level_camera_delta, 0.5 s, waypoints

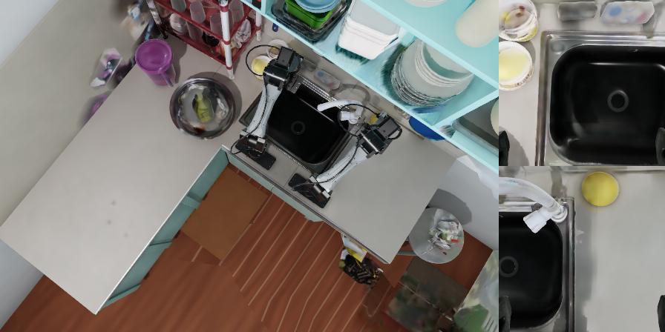R 473 1343 366, 27 88 38, 81 1 -59, 98. L 151 1350 608, 26 89 37, 83 -1 -56, 98. Camera 1656, 0 98 18, 100 0 0

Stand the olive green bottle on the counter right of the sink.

L453506514508478497500
